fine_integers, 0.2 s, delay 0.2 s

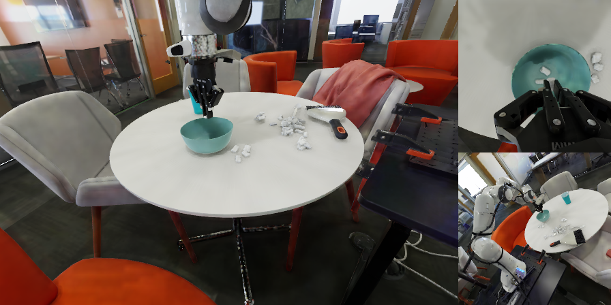R 653 227 110, 2 0 -100, -100 -3 -2, 12. Camera 175 616 347, 60 -59 -54, -73 -68 -6
65260,22721,10962,-22466,21829,-242,1208

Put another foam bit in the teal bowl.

66404,24423,3327,-22801,21562,95,2998
